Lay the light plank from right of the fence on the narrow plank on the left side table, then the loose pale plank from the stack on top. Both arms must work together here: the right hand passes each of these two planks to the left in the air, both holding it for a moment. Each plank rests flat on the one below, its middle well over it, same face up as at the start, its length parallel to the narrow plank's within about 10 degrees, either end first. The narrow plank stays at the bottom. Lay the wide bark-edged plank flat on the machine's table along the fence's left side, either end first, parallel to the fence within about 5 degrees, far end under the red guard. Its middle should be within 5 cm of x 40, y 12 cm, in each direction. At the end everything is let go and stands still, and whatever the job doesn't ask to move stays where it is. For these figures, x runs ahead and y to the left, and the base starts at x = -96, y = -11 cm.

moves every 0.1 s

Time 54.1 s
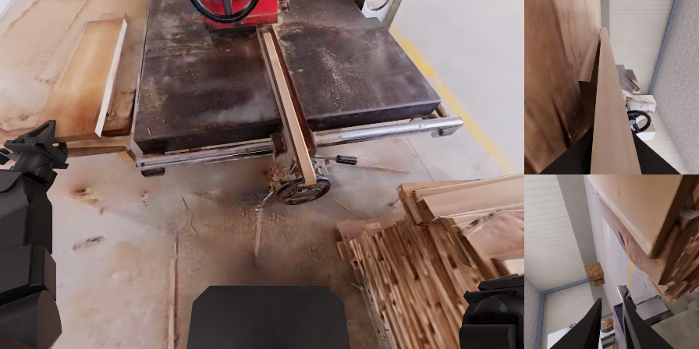C560 R613606263580531551466594496020e571582160 L374610353503496600500400496021e407594238

L505511503497501500490
L506512503497502501490
L507514502496502501490
L506516501495502500490
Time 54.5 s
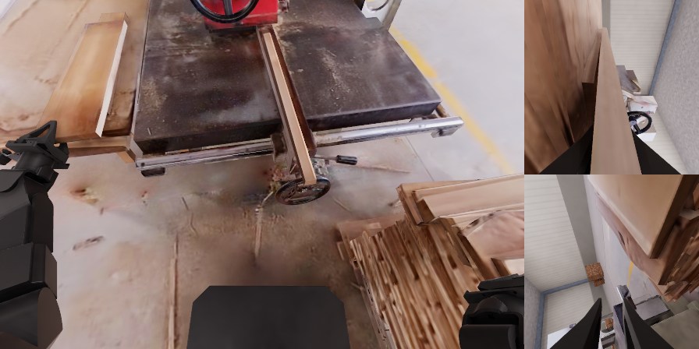C560 R613606263580531551466594496020e571582160 L374611353503496600499400496021e407594239

L507516501495502500490
L507516500495502500517
L507516500495502501517
L507517499495502501515
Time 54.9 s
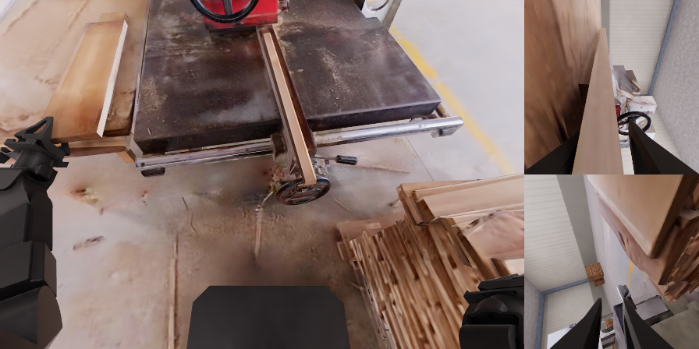C560 R613606263580531551466594496020e571582160 L374610354503496600500400496036e407594239

L507519498494502500500
L508521498494502500500
L506517497496501500500
L504515496496500500500
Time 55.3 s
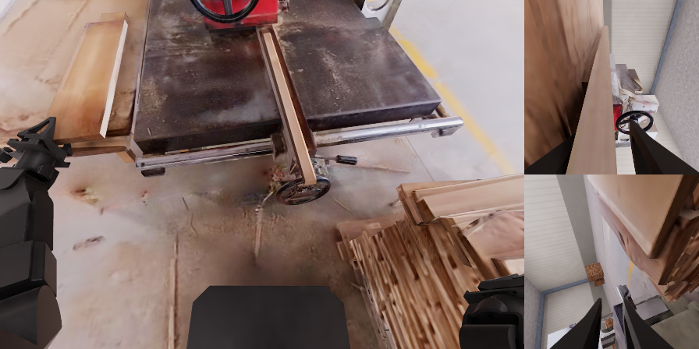C560 R613606263580531551466594496020e571582160 L375611354504497600500400497038e407594239

L503513496497500499500
L503512496
L503509498
L502509498
L503508498
L503509498
L502507498
L501506498
L501504499
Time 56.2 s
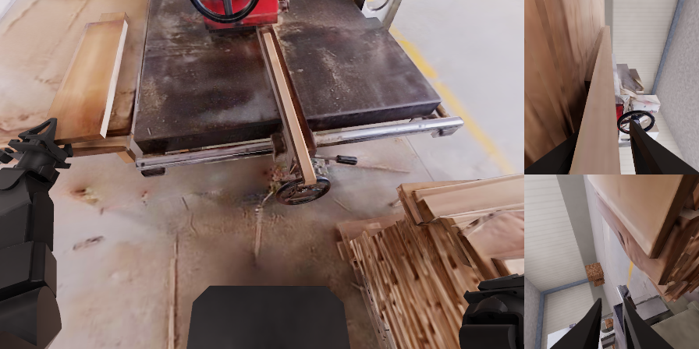C560 R613606263580531551466594496020e571583160 L375612354504498600500400498038e407594238

L501503500
L501502500
hold
L501502500
L501502500
L501502500
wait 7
R511503500499504502500 L500501485
R522505500498508504500 L501500470
R522501502499507502500 L500498469
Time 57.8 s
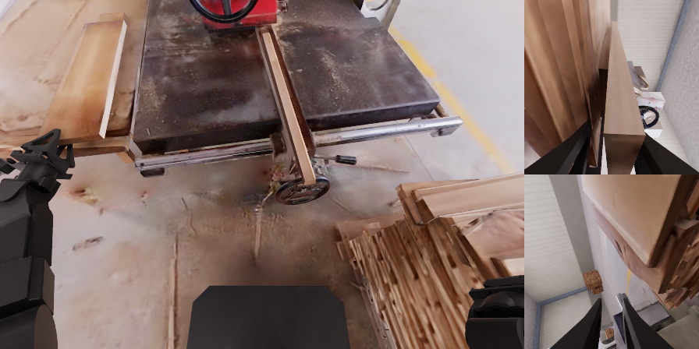C560 R617607263582536545461592497020e571585163 L377616347505502600501400502038e407595232

R523502502499507501500e492516515 L499490472
R526507500497509503500e487519518 L500488470
R522506499500509503500 L500491473
R521505499499507503494 L510488478e515508476
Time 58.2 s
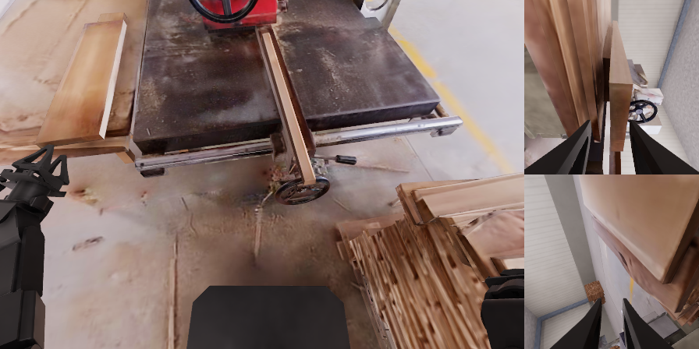C560 R625607264584538538459591500020e569591169 L378616336505502600501400502038e408596221

R524508498497509504494e491518522 L519481481503499500500e520510475
R525504499497508501500e485519524 L520482483504500501500
R520503502501509502500 L523483487503500501500
R518508497498507503500 L524480490503499501500
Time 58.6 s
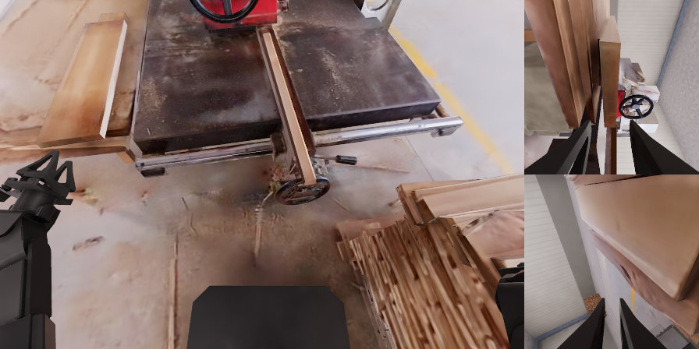C560 R633609264586544526454589503014e565598179 L387612329504501600499400501038e416599212

R522509495497507504500e492515524 L533478489504501502500
R518504498498505502500e486515525 L523485493
R516501501501508502500 L523484494
R516507499498507503500 L528483493
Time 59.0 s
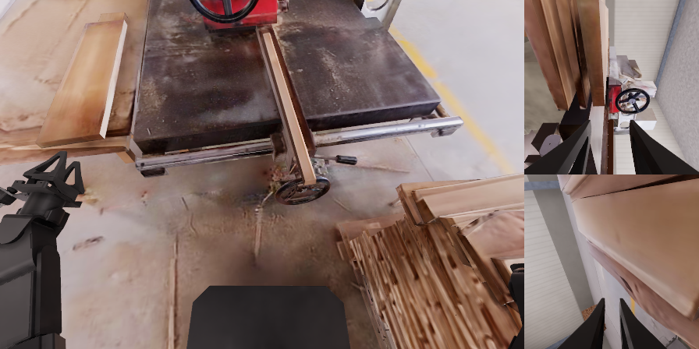C560 R640611263586548518450587505014e563603188 L396608326503500600500400500038e421600205

R523507496497508503500e497513530 L538483489
R518504500498505501500e491513530 L528487493e519505489
R516501503502507502496 L526485494503501500500e519505491
R515509498498506504500 L528482492503499500500
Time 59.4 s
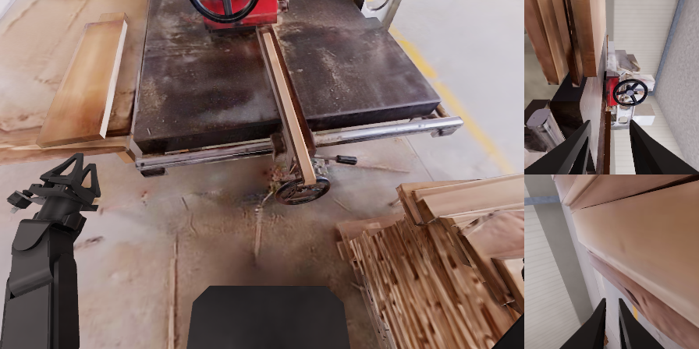C560 R646612264585551510448585508011e561607199 L408605322504499600500400499038e428602200

R522509495497508504500e501509532 L534482489
R518504499498505502500e496509533 L527486492
R516501505502506502500 L526485494503501501505
R516507499498507504500 L528485492502500501505
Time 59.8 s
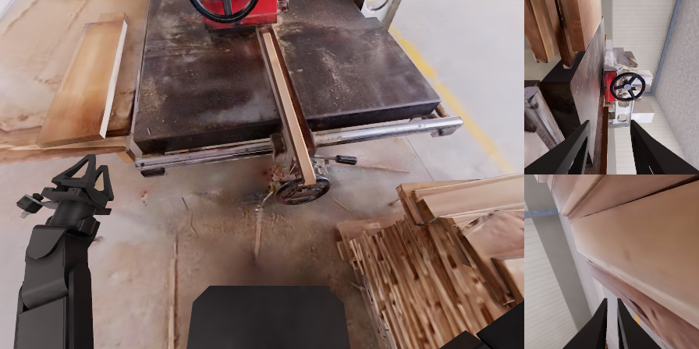C560 R652613264584555502445583511009e562609211 L419601319503499600501400498041e435602195

R521510494497508504500e505505533 L537485489
R519502499499505501500e501504533 L526487492
R515502505502506503500 L525485493503501501500
R518506500498507503500 L528485491
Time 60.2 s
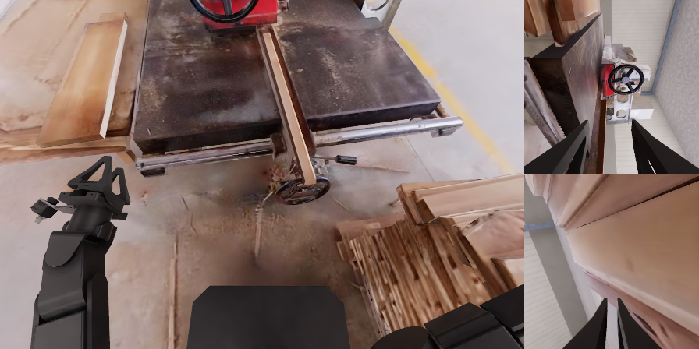C560 R657614264582558496443581514009e562610221 L428598316503498600501400498042e440602192

R524507495497508503500 L537485488
R518503499498505502500e510500525 L526487492
R517502501499505502500e508499529 L524486493
R518505502500507504500 L528486491
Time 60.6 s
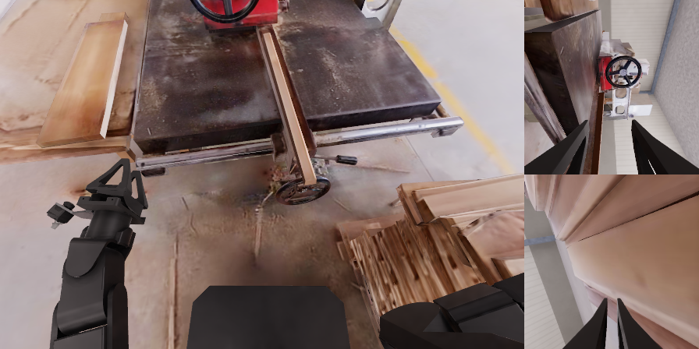C560 R665616262578561485442579517009e567610230 L441595311504498600502400498042e448601187

R522507500498507504500 L536485488503501499500
R519502498498505502500 L525487492503501499500e499496491
R516504498499504502491 L523488493502501499505e493496492
R517506498498505502491 L530486491501502501505
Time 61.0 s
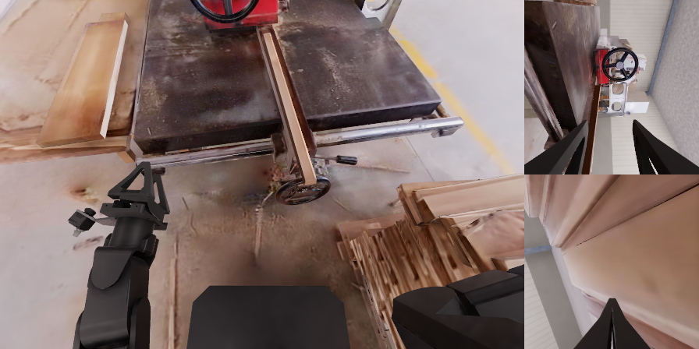C560 R671618262574563479440577520000e572609236 L452592308503497600501400497045e452600183

R521506498498506503500 L534484489
R516503500499504502500 L524486492502501498500e496497494
R513505499499503501500 L523487492e490497495
R513508498498502501500 L529487491502503501500
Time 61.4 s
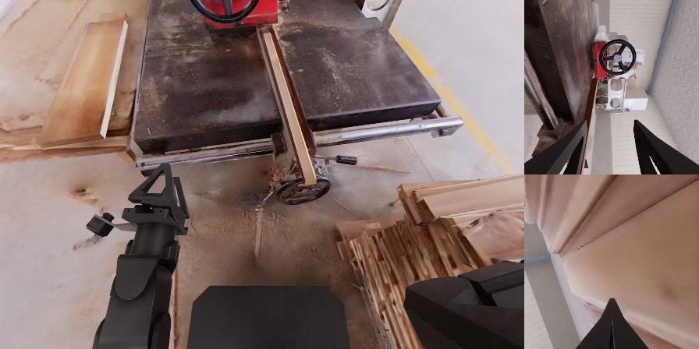C560 R676620263572565475439576523000e577607239 L463588304503497600501400496047e453598180

R515508498498502501500 L533486489502502501500
R513504498e510497507 L523489492e495499498
R510504499e506498506 L519489493e488500500
R507505501 L519490494502503501500
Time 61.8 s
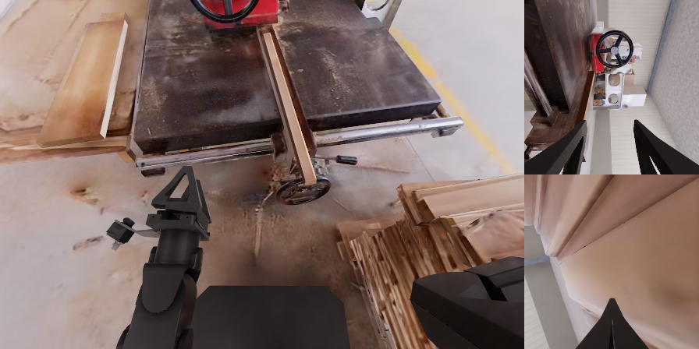C560 R679622262571565473439576523000e579606241 L472585301503496600499400496047e454598179

R508504499 L516492494
R508502498 L512494495
R508501498 L509493496e487502504
R507501498 L508493497e483503506
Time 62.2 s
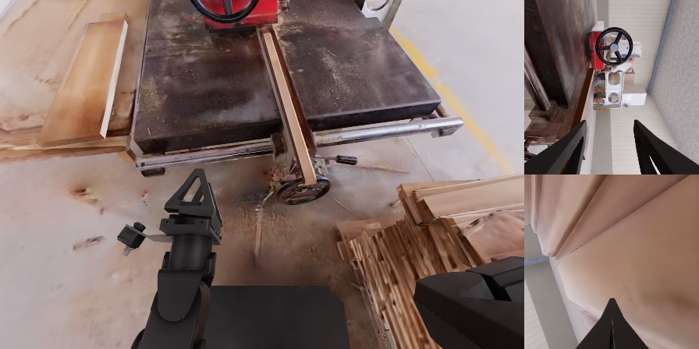C560 R680624263571565473439576523000e580606241 L478584299503496600500400496047e454597178

R507501498 L509492497502503501500
R506501498 L505493498
R506500497 L505493499
R506500497 L506494499e488504507
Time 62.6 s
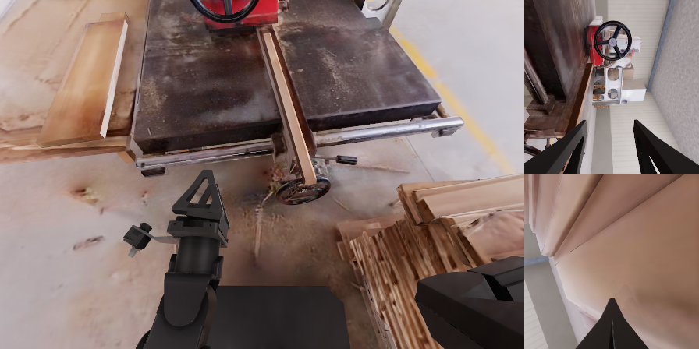C560 R681625263571566473439575523000e581606241 L481583298503496600500400496047e451598179

R506500497 L503495499e484504508
R506499497 L503495500502502501500
R505499497 L498495502
R505498497 L499495502
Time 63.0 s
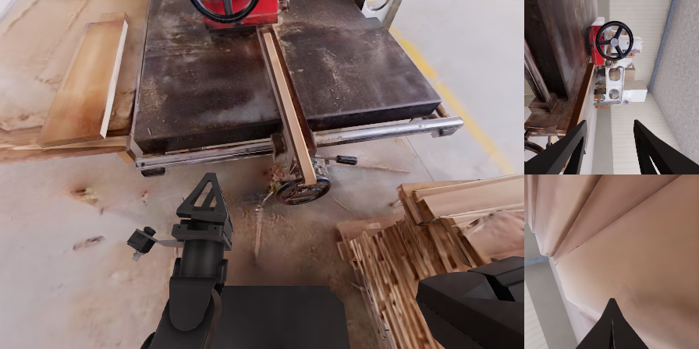C560 R681625263571566473439575523000e581606241 L482584297504497600500400497047e449598180

R505498497 L498494502
R505498497 L498494502
R503499498 L498495502
R501501498 L499498501
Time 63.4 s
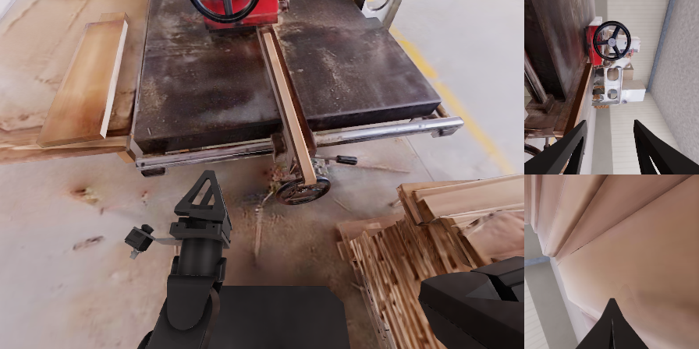C560 R683624263571565473439576523000e582606241 L482582297504495600501400495047e449598180

hold
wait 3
R500509500
R499519501
R496527502
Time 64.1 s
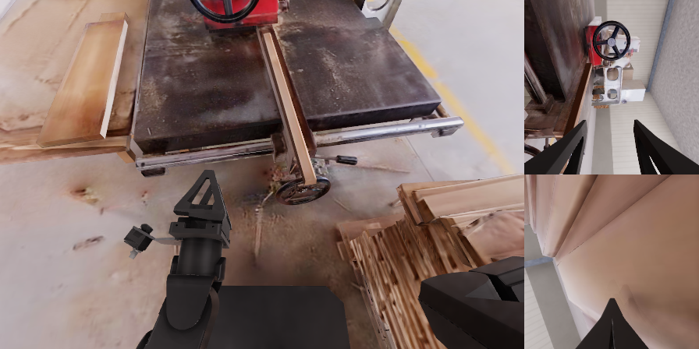C560 R684626263572564473441577525000e582606241 L482582298504495600501400495047e448598180

R494531502
R493524501
R490522501498499504500
R488524501498499504500
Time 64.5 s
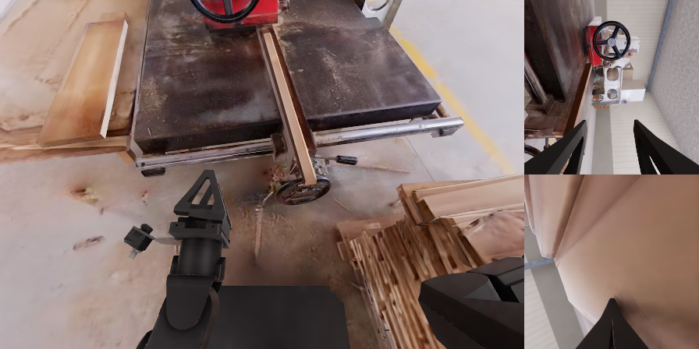C560 R685629263574562472444579526000e582606240 L482582298504495600501400495047e448598180

R487525502498498505500
R483526505498498506500
R480527508498498506500
R477529512499498506500
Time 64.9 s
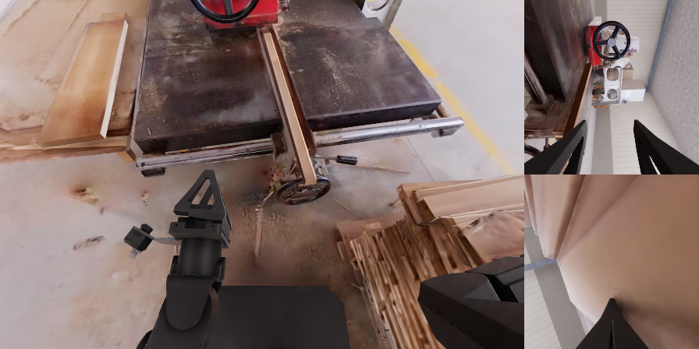C560 R685629263574560471446580527000e582606240 L482582298504495600501400495047e448598180

R473530516499497507500
R469533519498497508500
R466535520499497508500
R463536518499497509500
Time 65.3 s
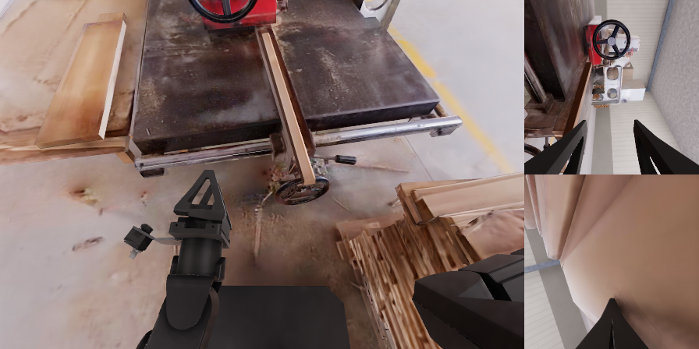C560 R684629264575558470448581526000e580606241 L482582298504495600501400495047e448598180

R460537517499496510500
R455538515499496510500
R453539512499496510500
R451539511499496510500
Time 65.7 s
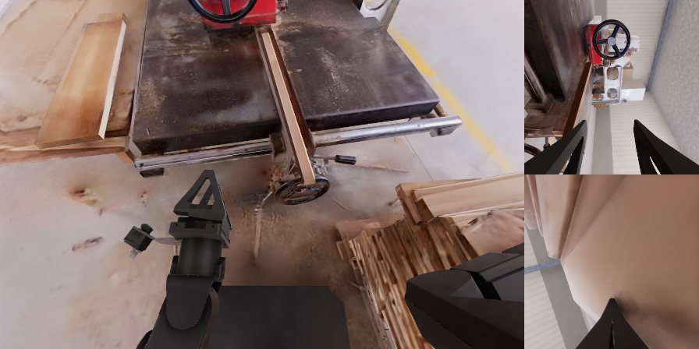C560 R680629265576558470448581527000e577607241 L482582298504495600501400495047e448598180

R441545512499495512500e455508500
R442541510499496511500
R451538507499497511500
R442546504498497513500e457506495
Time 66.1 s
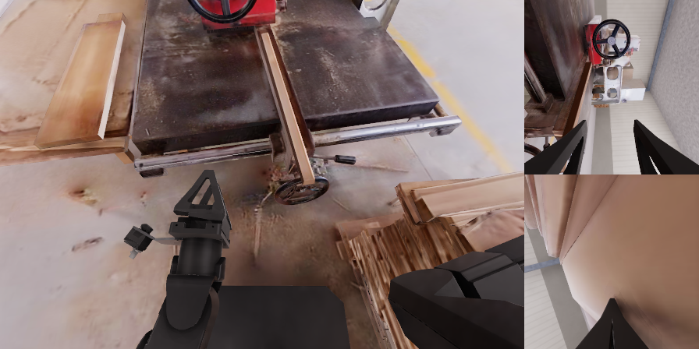C560 R675629267576558471449582526000e571608242 L482582298504495600501400495047e448598180

R443541505499497511500
R437553503498496514500e453506491
R443552507499496513500
R454552500497496514500e471504489
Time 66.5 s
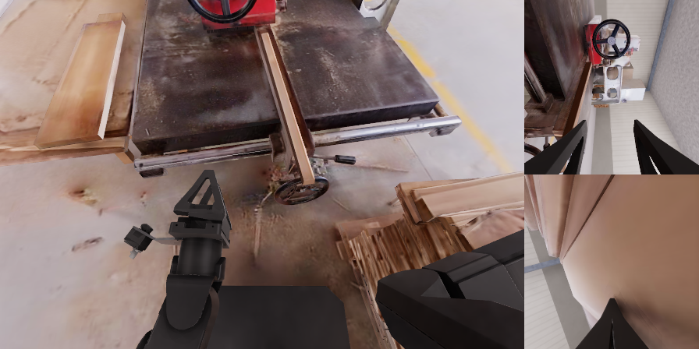C560 R669629267577557472450582528000e565609242 L482582298504495600501400495047e448598180

R448548501498497512500
R446549500497496513500
R445550499496496514500
R446551499496496514500
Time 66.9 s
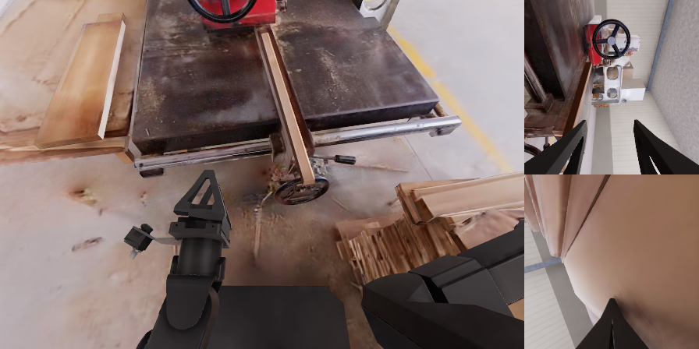C560 R664629267578556473451582529000e560609240 L482582298504495600501400495047e448598180

R448550499496496514500
R450551498495496515500
R446559496494496516500e470502481
R452555499496497514500e475502483
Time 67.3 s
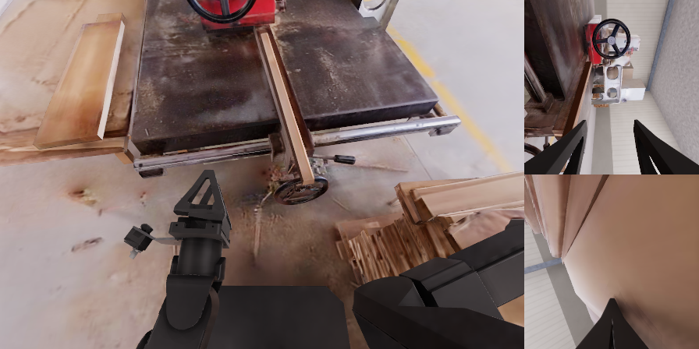C560 R660629267579556473452582529000e557609239 L482582298504495600501400495047e448598180

R457553498495496515500
R454560494494497517500e477502483
R455554497495497515500e478502484
R454551497494495515500
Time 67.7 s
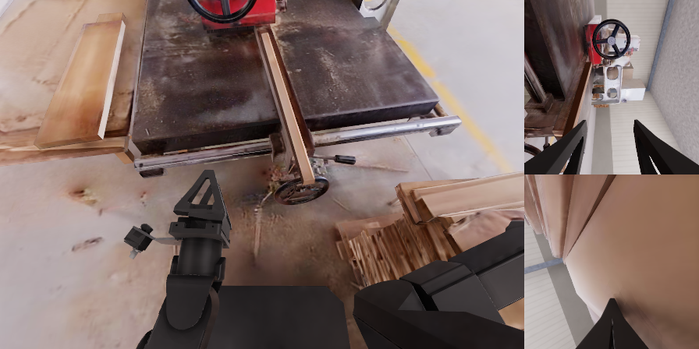C560 R660628266579555473452583529000e557610237 L482582298504495600501400495047e448598180

R448561496494496517500e474502479
R451553499496497515500e476502480
R449561496495497517500e478502476
R454555498493494514500
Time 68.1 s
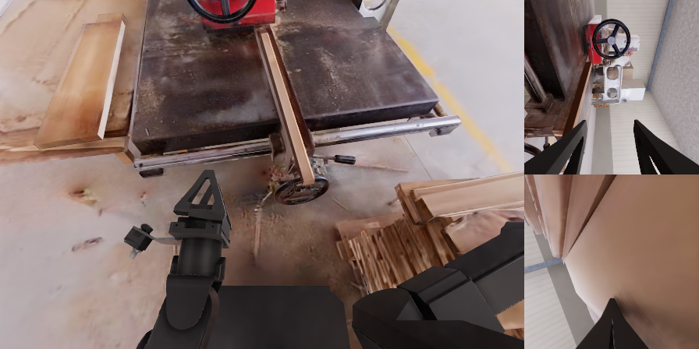C560 R658628266579555473452583529000e556610234 L482582298504495600501400495047e448598180

R452561498494496517500e475501488
R455557500496496516500e478500489
R457557499495496516500
R458555499494496516500
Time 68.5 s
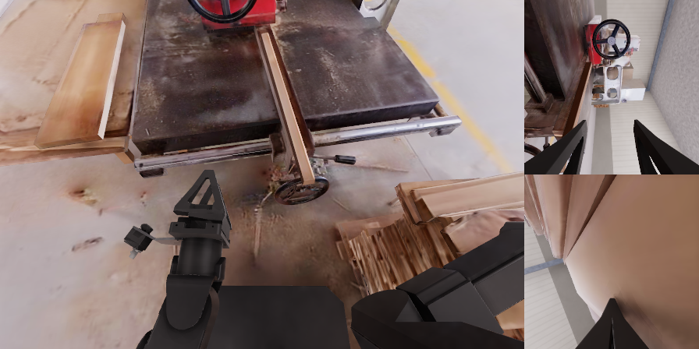C560 R657628266579555473453583530000e556610234 L482582298504495600501400495047e448598180

R500500500500500500500
hold
R498503500
R497504501
R497504501
R497504501
R497504501
R497504501
R498503501
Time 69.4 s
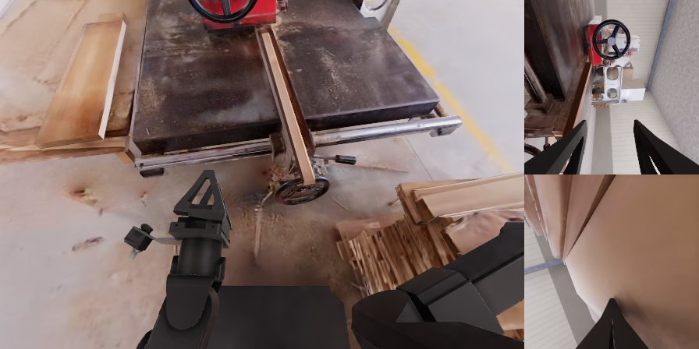C560 R657628266579555473453583530000e557610234 L482582298504495600501400495047e448598180

R498503500
R498503501
R498503500
R505493500499499502500
R511484500499499504500
R521482499500500504500
R528482498500500502500
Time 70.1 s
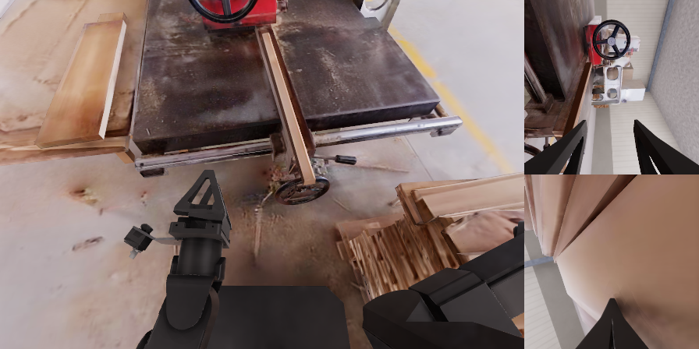C560 R659628266575561473444579524000e561610234 L482582298504495600501400495047e448598180

R529483497500501501500
R522489499501501502500
R515496499501501503500
R512498499
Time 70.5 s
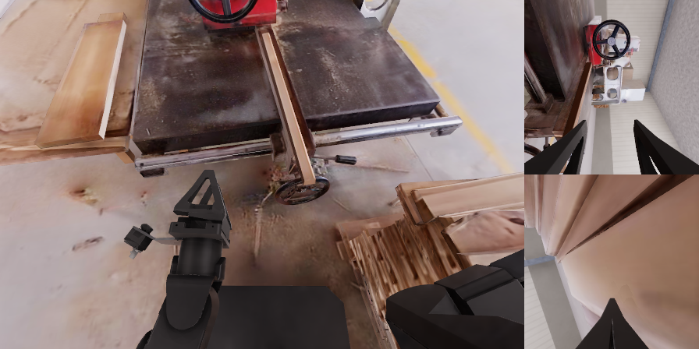C560 R668624264573562473442578523000e570609236 L482582298504495600501400495047e448598180

R511499500501501501500
R510501501501501502500
R510500501501501502500
R510499501
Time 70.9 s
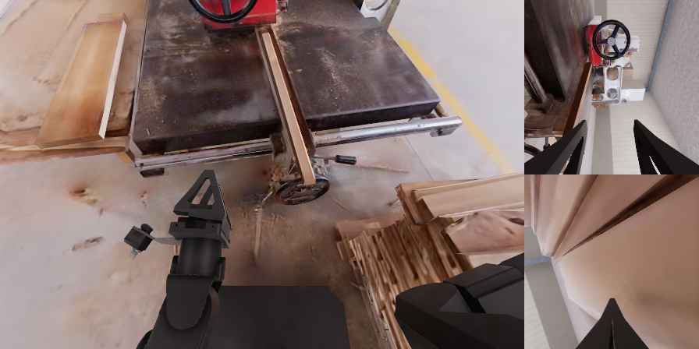C560 R671625264572564473440577522000e573608236 L482582298504495600501400495047e448598180

R510500500501501501500
R507500500
R505498501e501499509
R503497501e499500509
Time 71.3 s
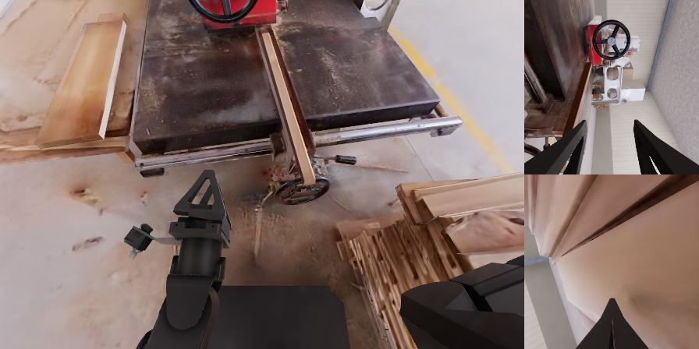C560 R673625264571565473439576522000e575608237 L482582298504495600501400495047e448598180

R501498501
hold
R501498500
R501498501
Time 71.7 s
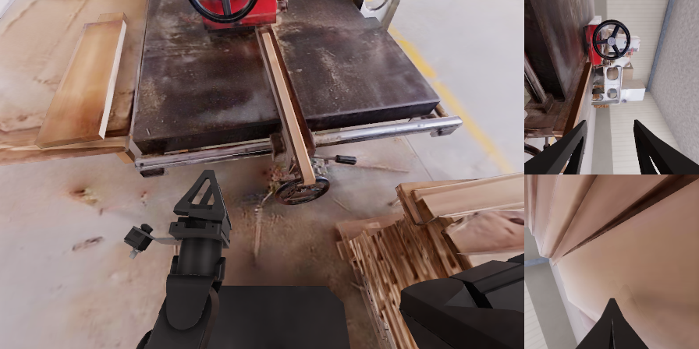C560 R673625264570566473439576523000e575608238 L482582298504495600501400495047e448598180

hold
hold
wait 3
R499509500
R498519500
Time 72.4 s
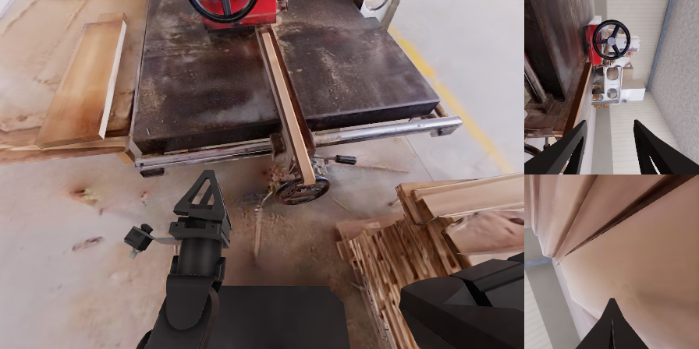C560 R674624264571564473440576525000e575608239 L482582298504495600501400495047e448598180

R495529500
R491535501498499503500
R491528501498498503500
R491529500498498504500e493503495
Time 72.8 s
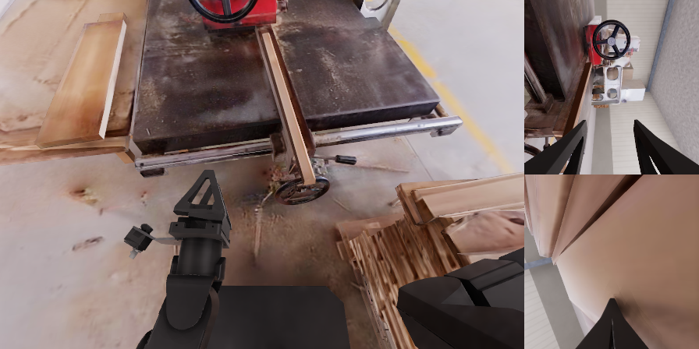C560 R675629266573563474443578527000e574608239 L482582298504495600501400495047e448598180

R488529499497498505500
R487527499497498505500
R483528501497498506500
R480529502497498507500
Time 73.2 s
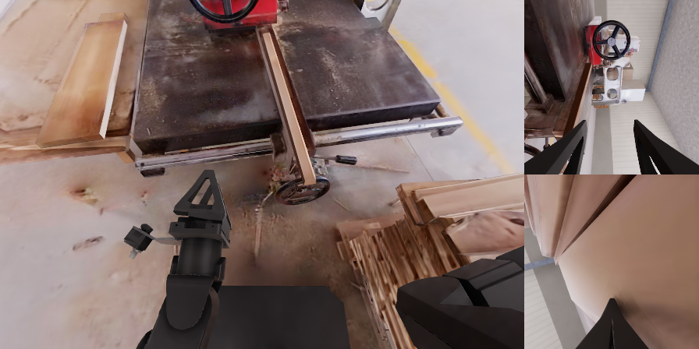C560 R675629265574561473445579527000e574608239 L482582298504495600501400495047e448598180

R475530503497498507500
R471532505498497507500
R466533505497497508500
R462534504497497508500
